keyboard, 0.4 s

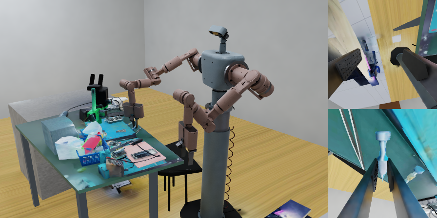R -211 853 1966, 5 98 17, -95 0 31, 16. L 119 754 1318, 0 100 1, -34 -1 94, 82. Camera 873, 0 34 94, 100 0 0

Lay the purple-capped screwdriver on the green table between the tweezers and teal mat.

R> d1 s1 z17
